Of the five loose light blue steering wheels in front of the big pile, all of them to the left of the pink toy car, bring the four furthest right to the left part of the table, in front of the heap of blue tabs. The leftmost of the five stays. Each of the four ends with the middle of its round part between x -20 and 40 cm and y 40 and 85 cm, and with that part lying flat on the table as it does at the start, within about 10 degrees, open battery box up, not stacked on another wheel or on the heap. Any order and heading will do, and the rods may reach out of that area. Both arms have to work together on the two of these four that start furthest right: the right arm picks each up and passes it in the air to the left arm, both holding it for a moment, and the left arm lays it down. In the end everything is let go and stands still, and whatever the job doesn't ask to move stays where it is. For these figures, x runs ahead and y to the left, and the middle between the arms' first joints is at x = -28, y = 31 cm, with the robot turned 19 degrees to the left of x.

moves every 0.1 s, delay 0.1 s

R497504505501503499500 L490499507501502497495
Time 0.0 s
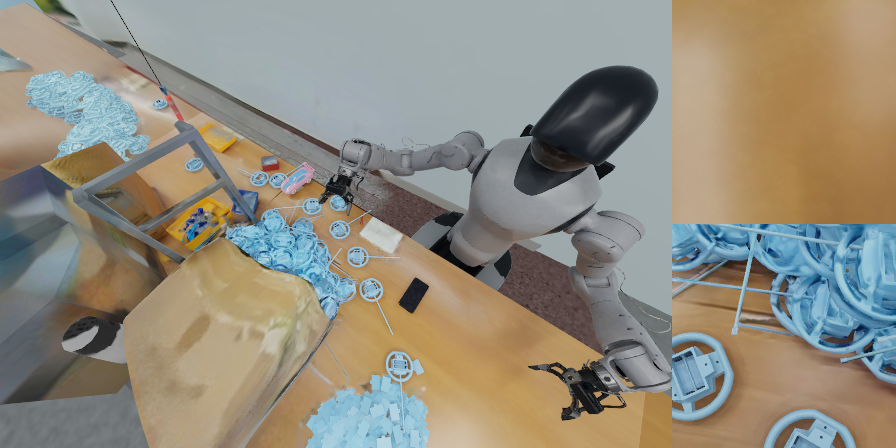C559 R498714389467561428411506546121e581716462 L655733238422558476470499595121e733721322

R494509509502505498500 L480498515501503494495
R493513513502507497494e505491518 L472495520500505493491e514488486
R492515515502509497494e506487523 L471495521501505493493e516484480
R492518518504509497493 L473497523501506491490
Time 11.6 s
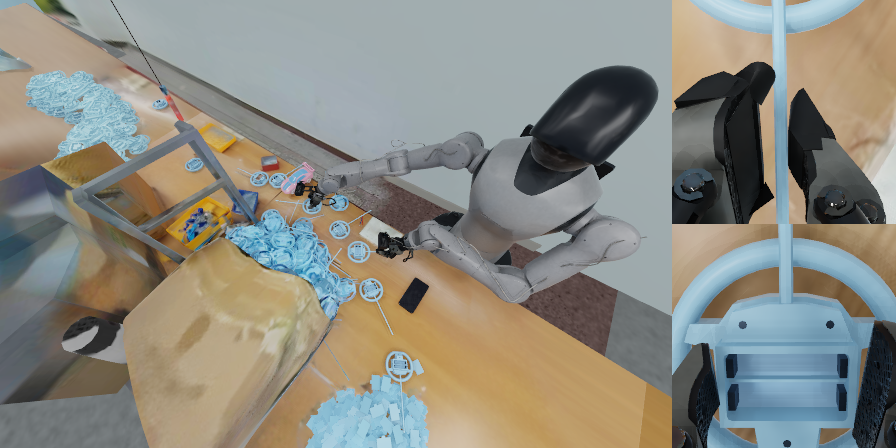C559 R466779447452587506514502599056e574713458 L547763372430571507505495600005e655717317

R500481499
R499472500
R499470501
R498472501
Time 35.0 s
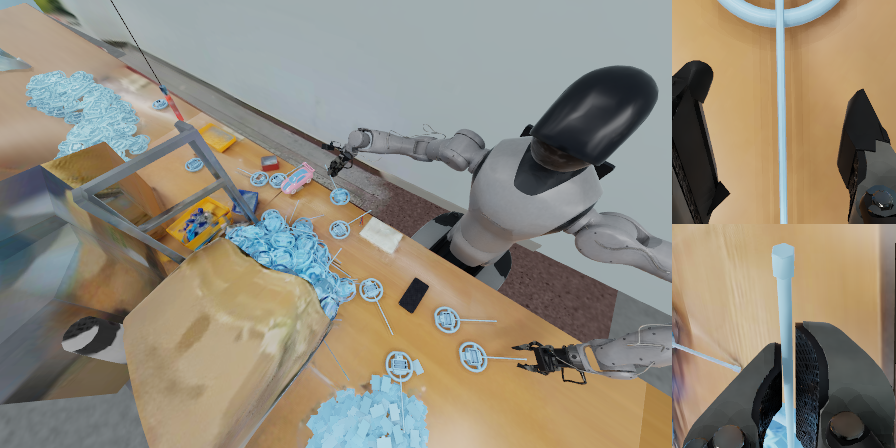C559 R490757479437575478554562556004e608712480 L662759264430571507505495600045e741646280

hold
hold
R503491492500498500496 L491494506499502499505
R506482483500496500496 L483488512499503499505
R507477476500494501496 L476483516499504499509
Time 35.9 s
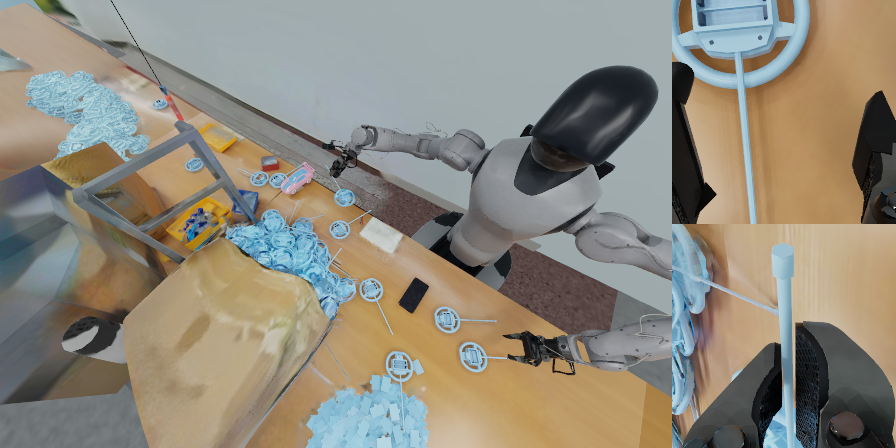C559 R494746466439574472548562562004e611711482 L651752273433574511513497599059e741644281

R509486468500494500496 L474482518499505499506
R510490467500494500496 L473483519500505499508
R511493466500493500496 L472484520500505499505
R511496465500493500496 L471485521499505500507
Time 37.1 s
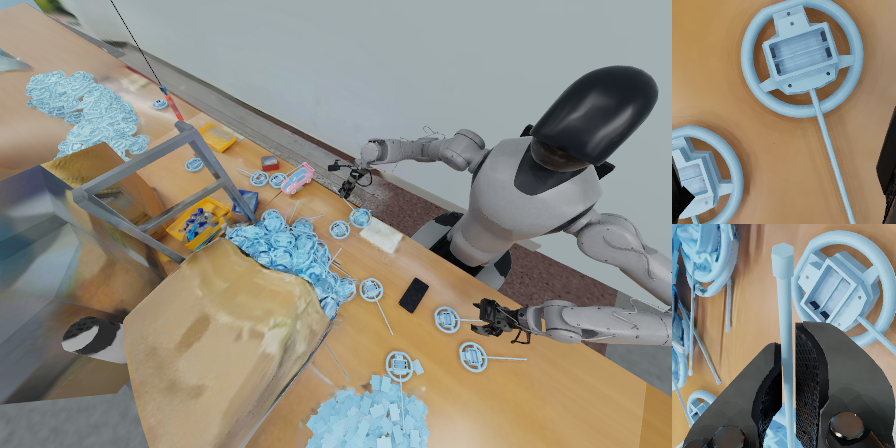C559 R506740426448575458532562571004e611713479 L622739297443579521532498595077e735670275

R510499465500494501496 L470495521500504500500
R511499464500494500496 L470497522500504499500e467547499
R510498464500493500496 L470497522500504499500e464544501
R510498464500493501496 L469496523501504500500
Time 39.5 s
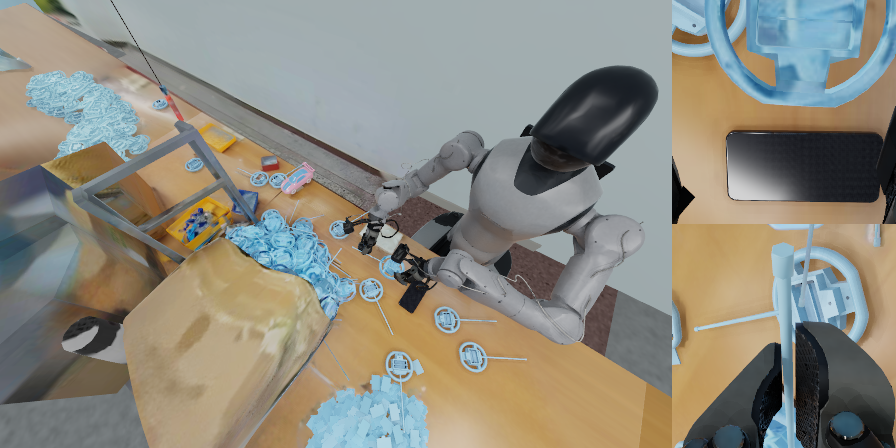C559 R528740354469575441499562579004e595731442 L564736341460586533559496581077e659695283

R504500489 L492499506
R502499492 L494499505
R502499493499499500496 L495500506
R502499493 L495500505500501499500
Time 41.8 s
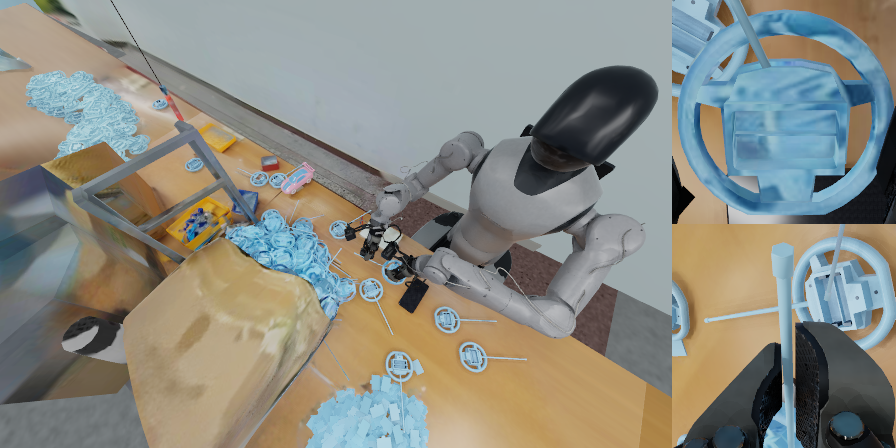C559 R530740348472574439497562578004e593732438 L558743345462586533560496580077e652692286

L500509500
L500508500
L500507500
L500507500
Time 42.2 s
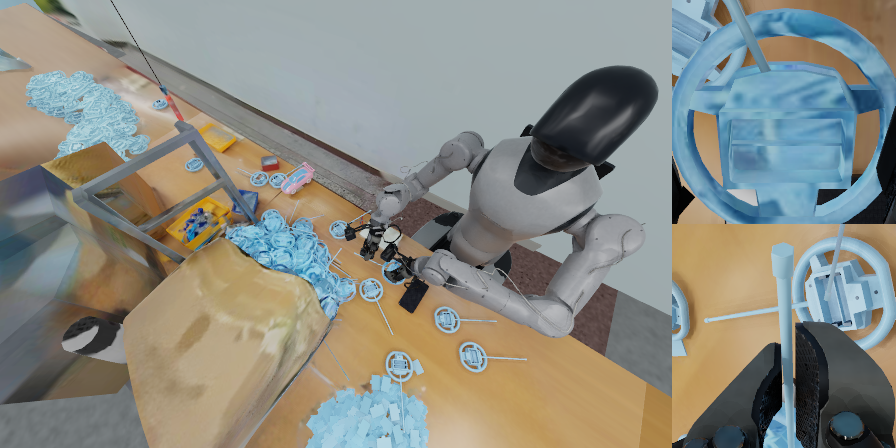C559 R530740348472574439497562578004e593732438 L558745345462586533560496580077e652693286

L500507500
L500505499
L501503500500500500460
L500501500500500500460
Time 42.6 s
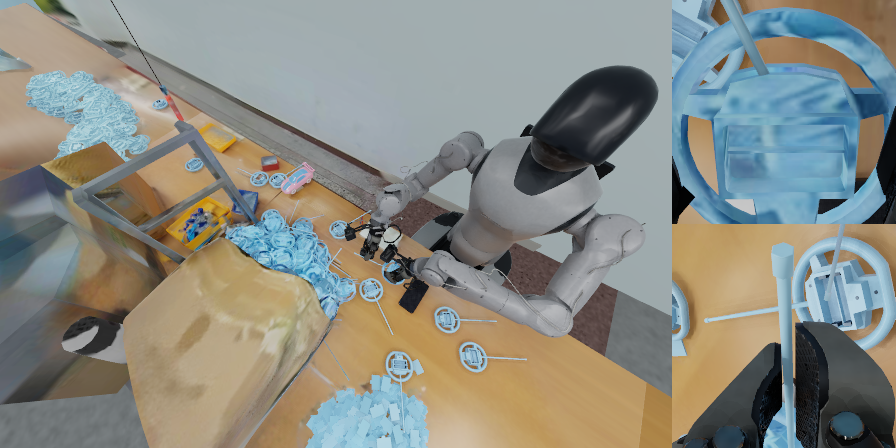C559 R530740348472574439497562578004e593732438 L558747345462586533560496580066e653693287

L500501500500500500460
L500501499500499500460
L500501499500499500460
L500501499500500500460
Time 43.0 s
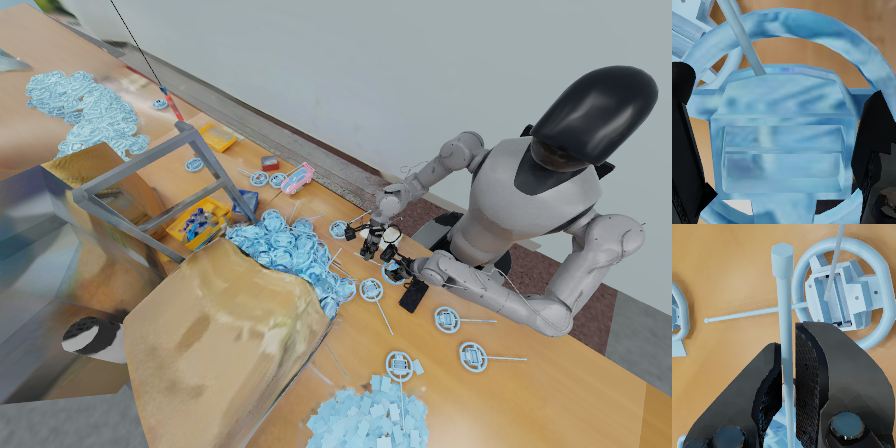C559 R530740348472574439497562578004e593732438 L558747346462586533560496580057e653693287

hold
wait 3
R500500500500500500540
R500500500500500500540
R500499500500500500533
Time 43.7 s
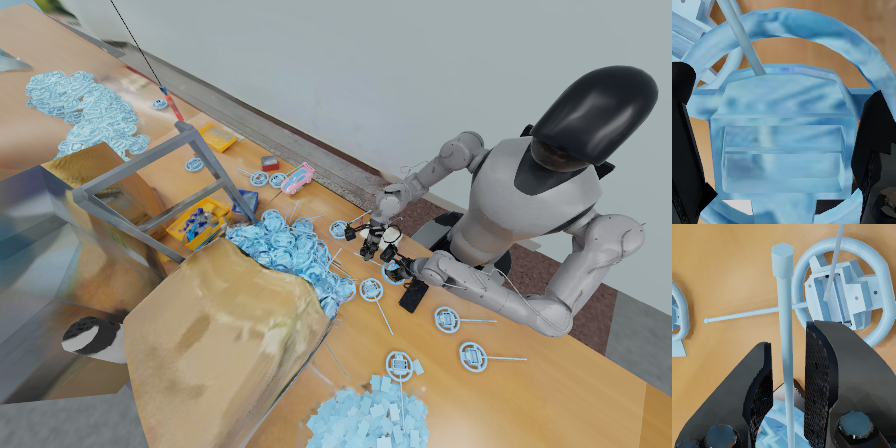C559 R530740348472574439497562578031e593732438 L558748346462586533560496580057e653694287

R500498500500500500514
R499494505
R497489510
R494486515 L512502496
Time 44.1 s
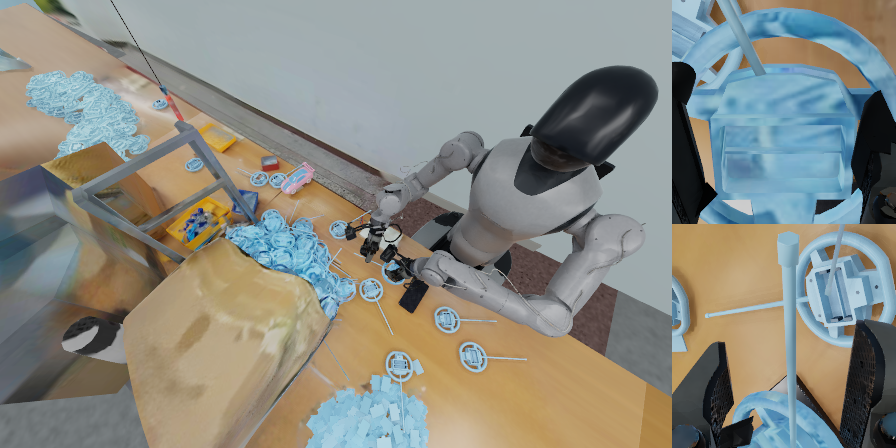C559 R531739349473575439496562578045e593731439 L558748346462586533560496580057e653694286

R494485518 L523503493
R492489520502499502500 L530505490
R490494522504498503500 L532506489
R490501522506496504506 L530507484
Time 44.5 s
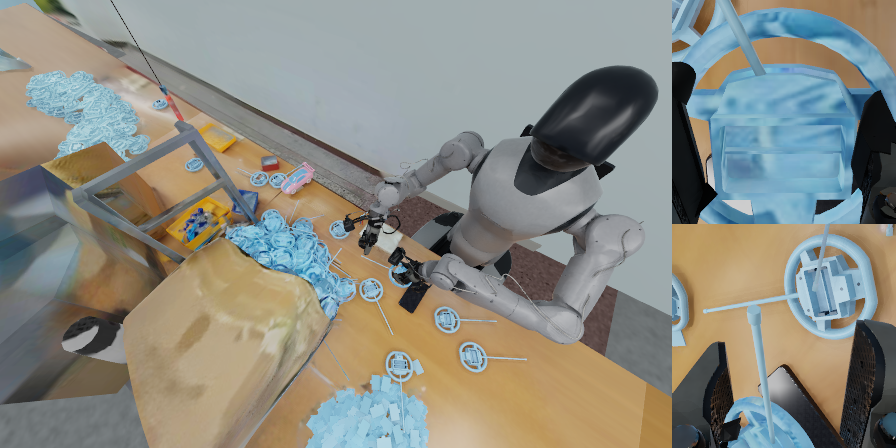C559 R528734356473576440494560579045e590729443 L569749341462586533560496580057e662695281

R489506522506496505506e490487527 L527506480500499500490
R489510521507496505507e491486529 L522506474
R488513523509495505505 L517506471500498500490e527504492
R489513520508495505506 L513506468e524504494
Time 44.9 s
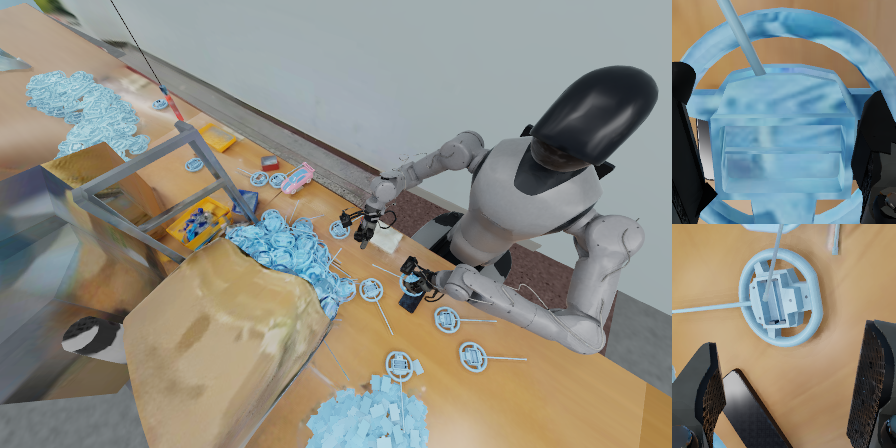C559 R525737364471579446484552584053e587725452 L578752331462587532559497580057e673695275

R489512520507495505500 L511506469
R490512520507495505506e493484524 L510506467500498500490
R489512520507496504500e491481527 L510506466
R489514522509495505506 L510507467500497500490
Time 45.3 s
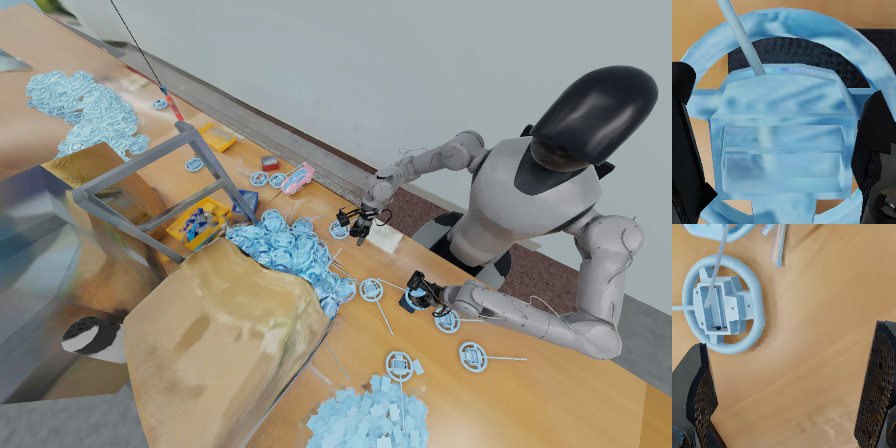C559 R521740370470581450476545586059e586722458 L581754320461587532558496581057e681695273

R490513520509495505500 L510506467
R491512520508495505506 L511507467
R490512520507495505500e495483519 L510506466500498500490e517501499
R489512520507496504506e494480520 L510506466e516502500
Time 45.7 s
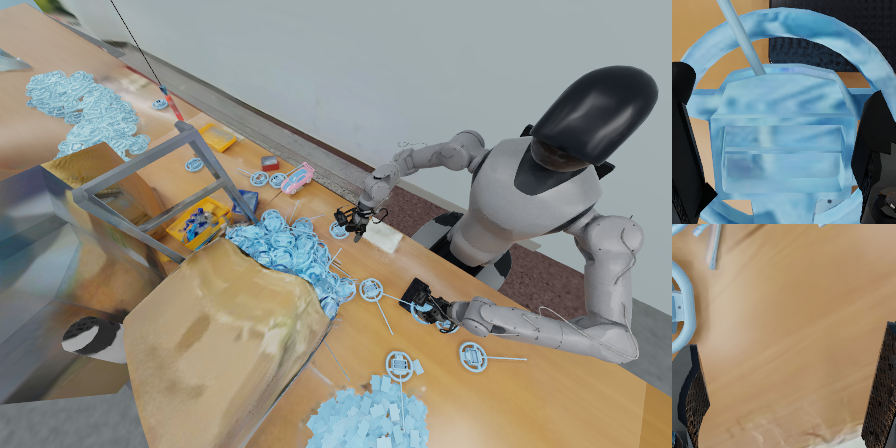C559 R518745377468584456466533588065e585717464 L586757307461587531557496582057e687693270

R489513522509495505500 L510507467500497500490
R490513520508495505505 L510507466500497500490
R491513520507495504500 L510507466
R490513519506496504505e499486513 L509510466500498500490
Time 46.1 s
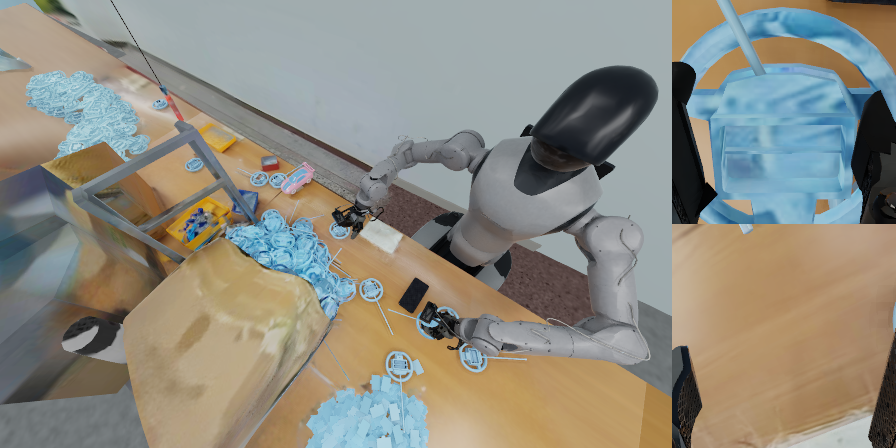C559 R513750386465586463457521588072e583710471 L590760292460586530555496584057e693693270

R489513519506497504500e498486512 L509512468
R491514520506496503500 L510517471500498500490
R492515519506496503500 L509520472
R490514519505497503500 L508525477
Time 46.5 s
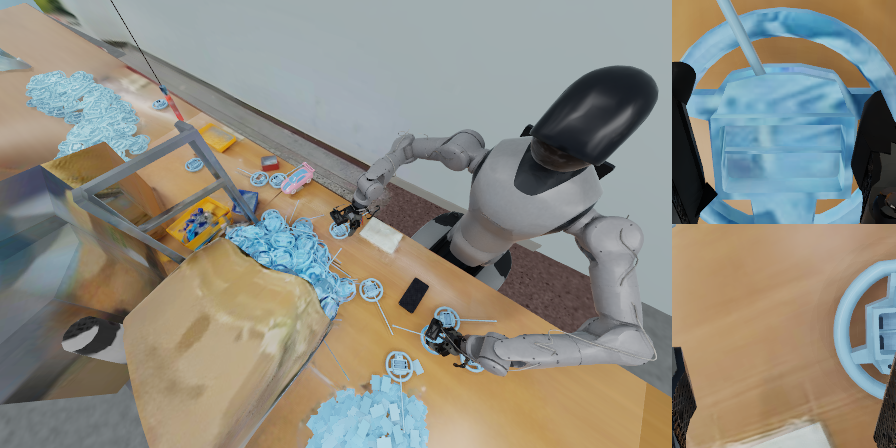C559 R510755392463587467452513587075e584707474 L593765282459586529554497584057e695693270

R491514518505498503500 L506528481
R490514518504498502500 L503523492
R491515517503498502500 L501517497
R491515518503499502500 L499511501
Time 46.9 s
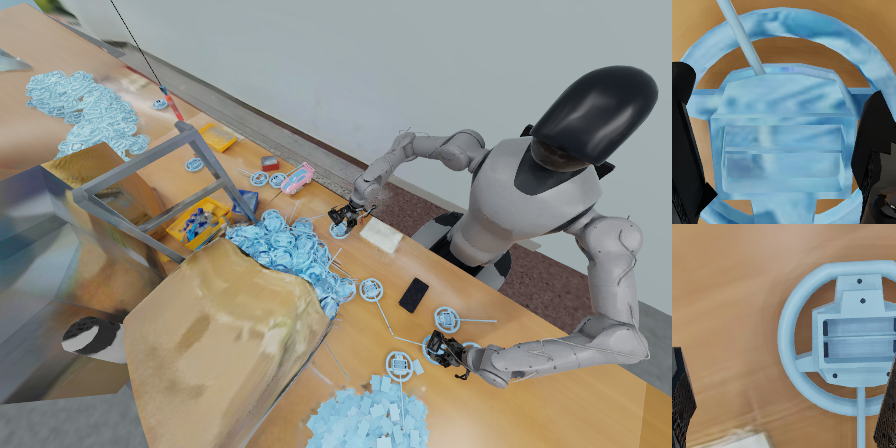C559 R506761399461587470448505585075e585705476 L595775274459587529553497585057e695695271

R492516518503498501500 L499509502
R492514516503499501500 L499505503500500500524
R492512515502500501500 L499502503500500500524
R496507508 L498500502500500500521
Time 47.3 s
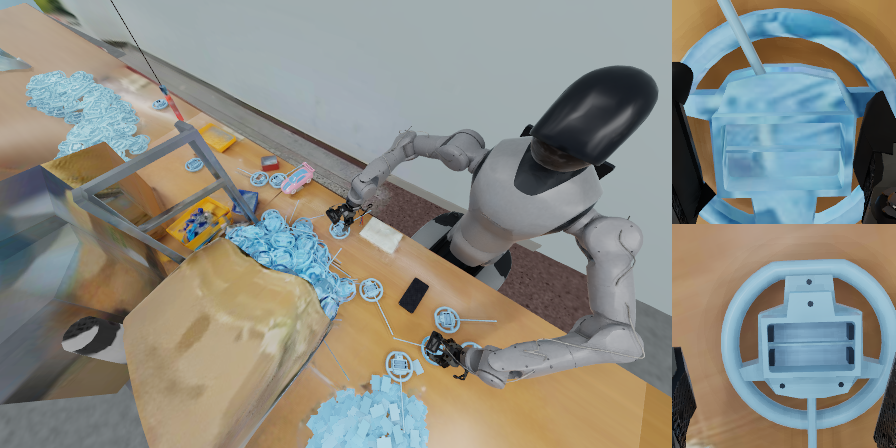C559 R503766405460587473446502584075e586705477 L595778275459587529552497585075e694696271

R499504504 L499500502500500500505
L499489502
L499479502
L498471498
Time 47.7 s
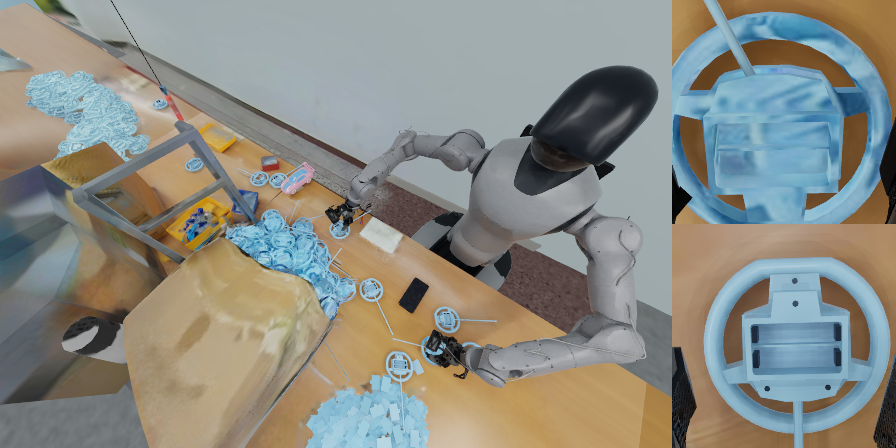C559 R503767405460588473446502584075e586705478 L596776275460587529553496585079e695695271

L499469497
L503469495
L506470494
L505482495
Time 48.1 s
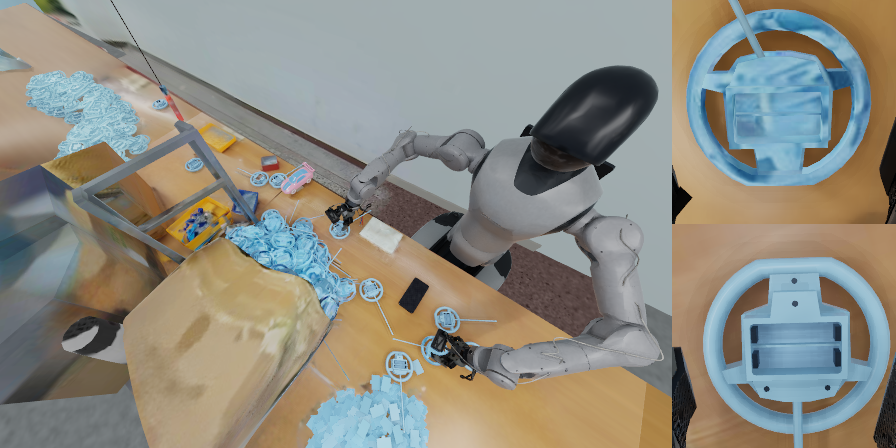C559 R503767406460588473446501584075e586705478 L597763274459587529552496585079e698690269

L505485496
L507485496e507487495
L506483494e507486495
L504489496
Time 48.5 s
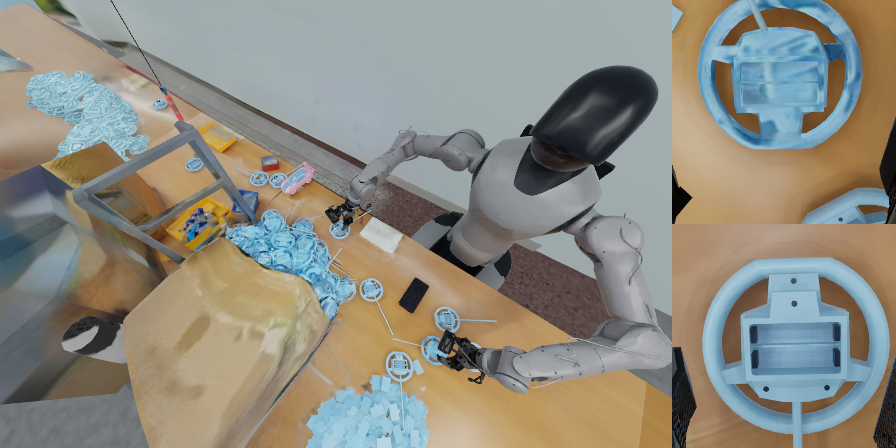C559 R503767406460588473446501584075e586705478 L600757272459587529552496585079e701686267

L503491498
L504492498
L503492498
L502493498
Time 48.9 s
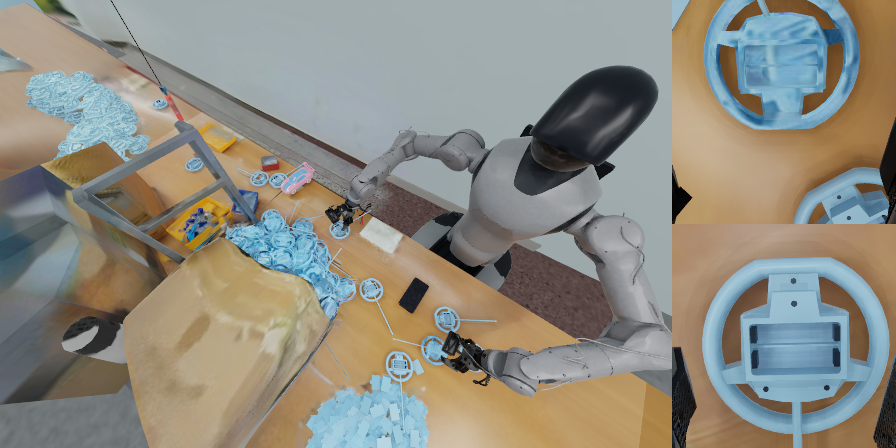C559 R503767406460587473446501584075e586705478 L601755271459587529552496585079e703684266

L502493499
L502494498
L502493498
L501495499
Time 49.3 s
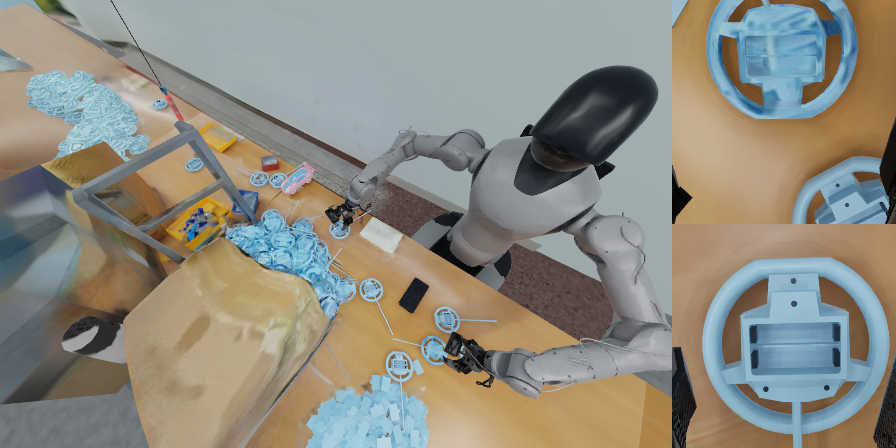C559 R503767406460587473446501584075e586705478 L602752270459587529552496585079e704683266

L500497499
hold
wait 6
R500509501500499500500
R500518501500498500500
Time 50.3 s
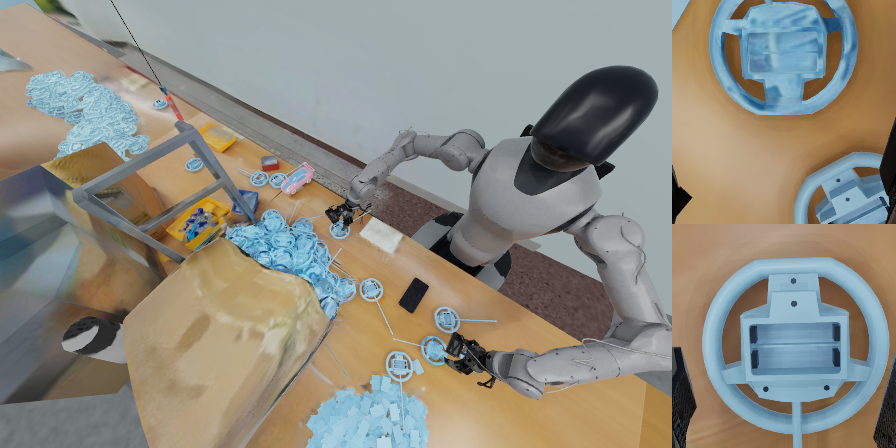C559 R503768406460587473446501584075e586705478 L602752270459587529552497585079e704683266

R502523501
R502521499
R502516499
R502512499
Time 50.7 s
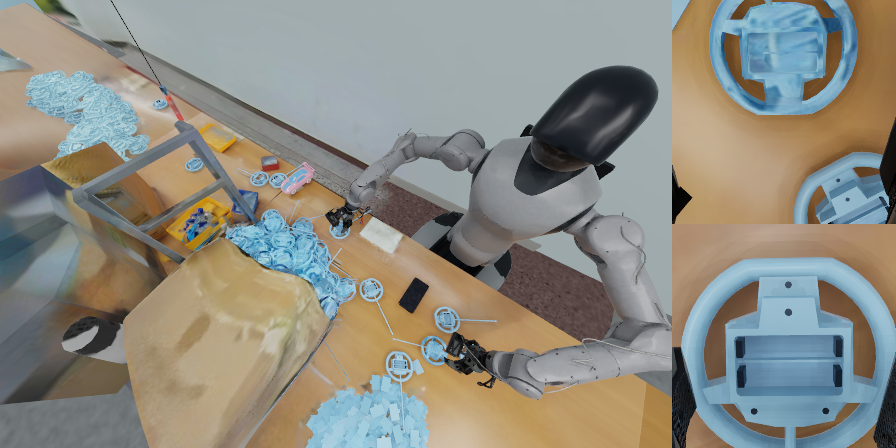C559 R503775406460587472445501584075e587707477 L602752270459587529552497585079e704683266

R500509499
R500509498
R501506498500499500460
R501502499500499500460
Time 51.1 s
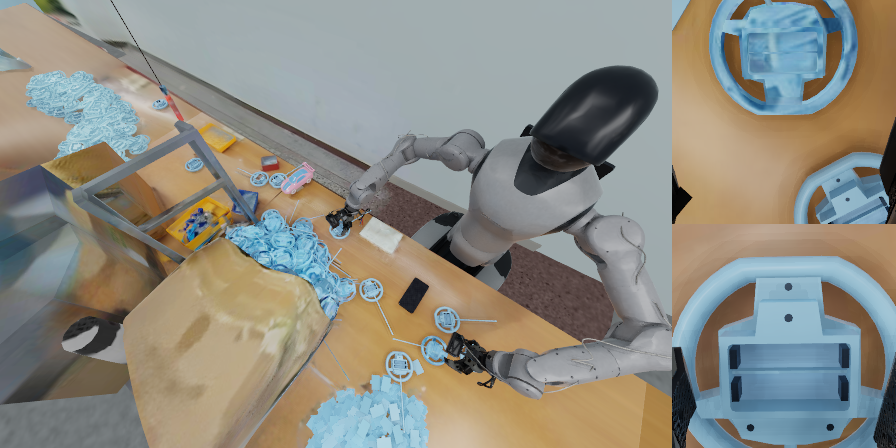C559 R503779406460587472445501583064e587708476 L602752270459587529552497585079e704683266

R500500499500500500460
R501500500500500500460
R500500500500500500460
R500500500500500500460
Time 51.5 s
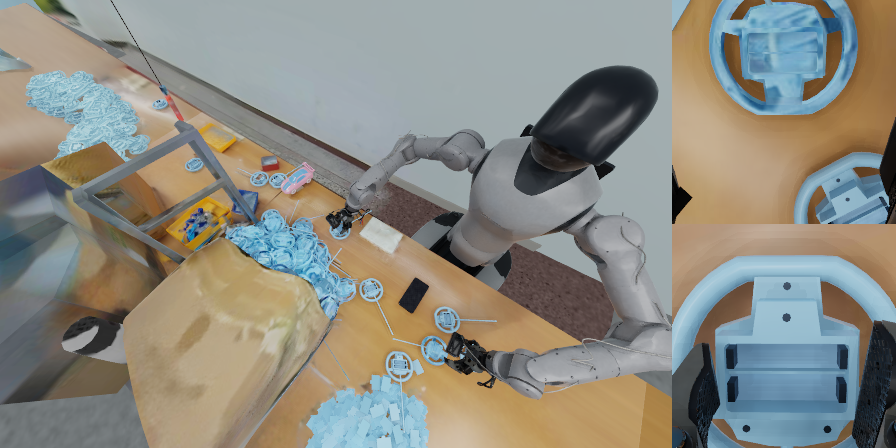C559 R503779406460587472445501583056e587708476 L602752270459587529552497585079e704683266

R500491500
R500481500
R499472499
R499470499
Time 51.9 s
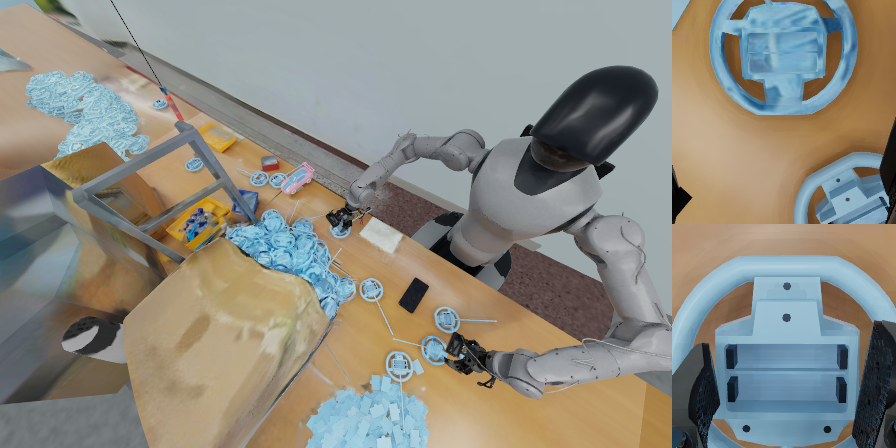C559 R503775406460588472445502583056e587707477 L602752270459587529552497585079e704683266

R499471499
R499473500
R500484500
R500494499
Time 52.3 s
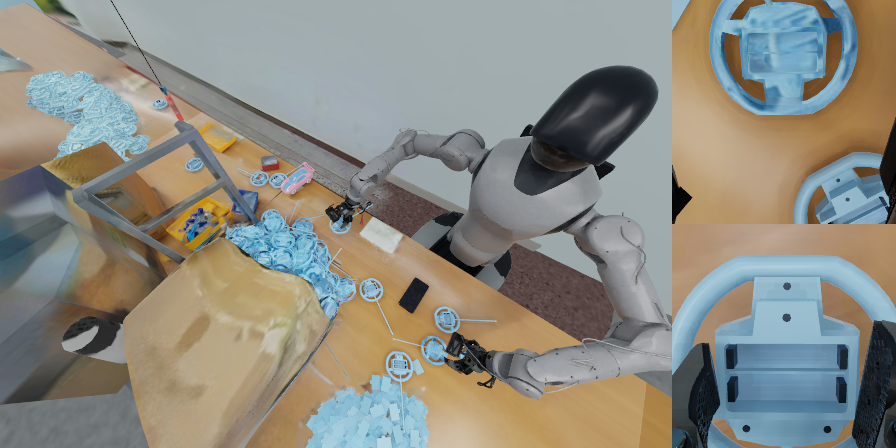C559 R503765406460587472444501583056e586704479 L602752270459587529552497585079e704683266

hold
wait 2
R512498493500496500490
R522496486500493500490
R529496482500491500490
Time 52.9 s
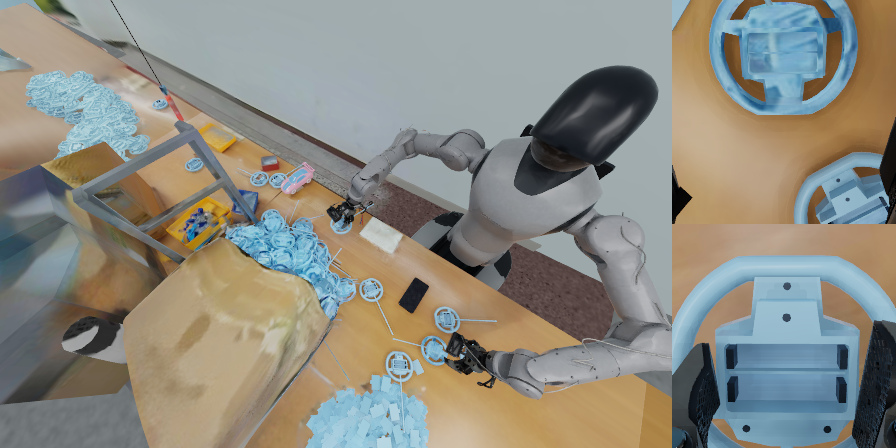C559 R507763403461587470441501581056e587703480 L602752270459587529552497585079e704683266

R531497481500490500490
R532498481500490500490
R532498481500490500490
R532500481500490500490
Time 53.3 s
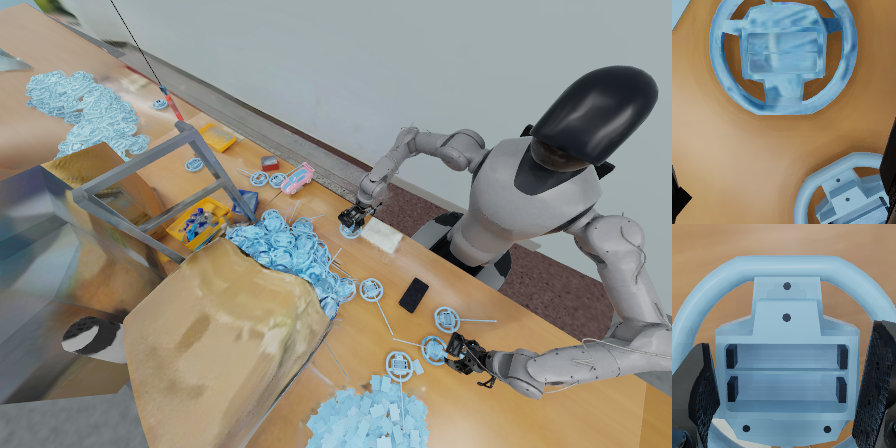C559 R519762395465587465431501572056e589702481 L602752270459587529552497585079e704683266

R533501481501491499490
R533501481501491499490
R532500480500491500490
R531501480500491500490
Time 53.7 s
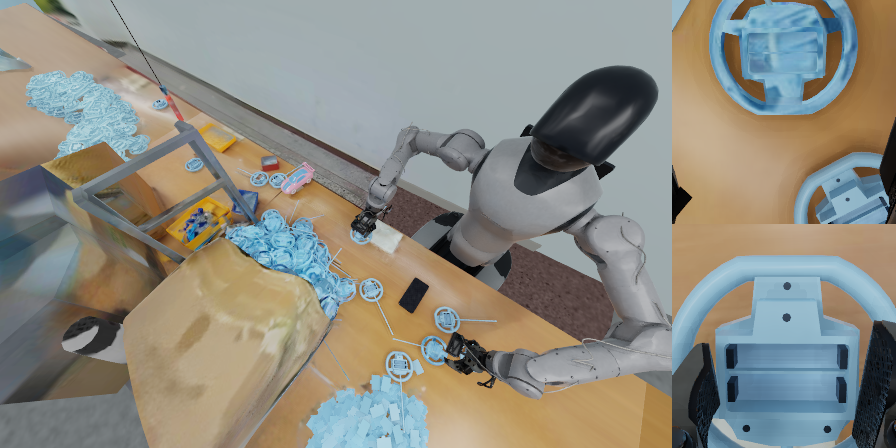C559 R530762388470587462423501564056e589702482 L602752270459587529552497585079e704683266

R533502480500491500490
R532500480500491500490
R532499480500491500490
R531499480500491500490e499507495
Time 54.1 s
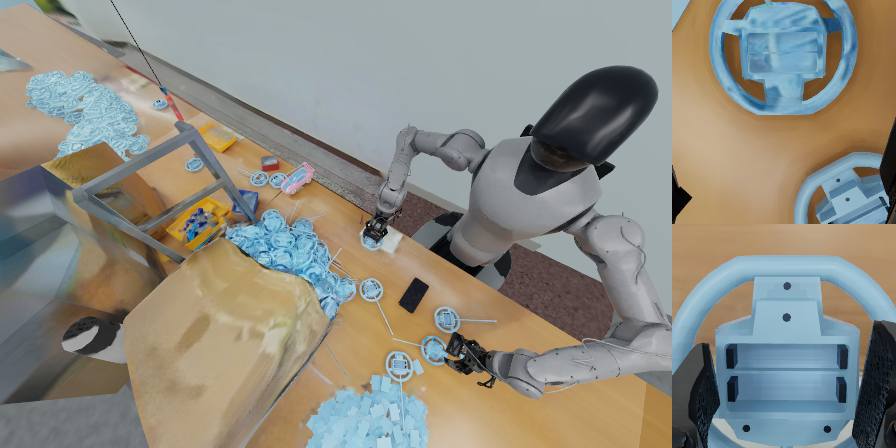C559 R545762380475588459415501553056e589703481 L602752270459587529552497585079e704683266

R531500480499491500490e499509493
R532499479499491500490
R532499479499491500490
R532499478499491500490
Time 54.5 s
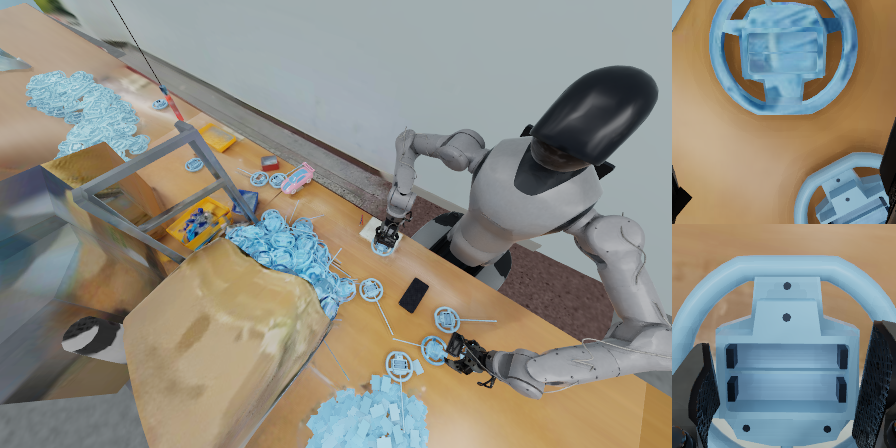C559 R555763373480588456410501543056e588705478 L602752270459587529552497585079e704683266

R532500479500491500490
R532499478500491500490
R532498478499491500490
R532498478499491499490
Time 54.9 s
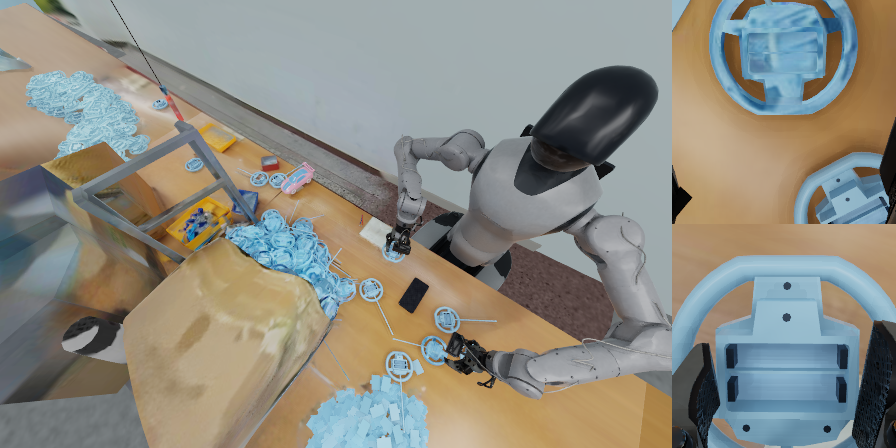C559 R568763365485588455405500532056e587710473 L602752270459587529552497585079e704683266

R533499478499491499490
R532499478499491500490
R533499478499491500490
R533498478499491500490
